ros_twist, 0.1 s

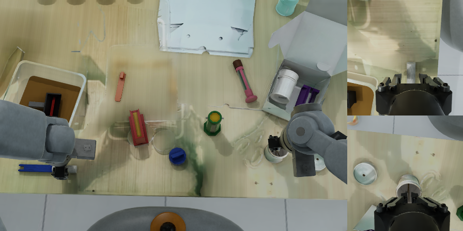R 419 -293 45, 16 1 -99, -10 99 -1, 9. L 347 287 18, 0 13 -99, -100 0 0, 42. Camera 91 -19 1251, 32 1 -95, 3 -100 0

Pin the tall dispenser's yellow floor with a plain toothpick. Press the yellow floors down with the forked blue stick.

right_twist: {linear: {x: -0.002, y: -0.006, z: -0.001}, angular: {x: -0.01, y: -0.01, z: 0.04}}
right_gripper: {position: 0.000}
left_twist: {linear: {x: 0.004, y: -0.006, z: -0.007}, angular: {x: -0.01, y: -0.03, z: 0.03}}
left_gripper: {position: 0.000}
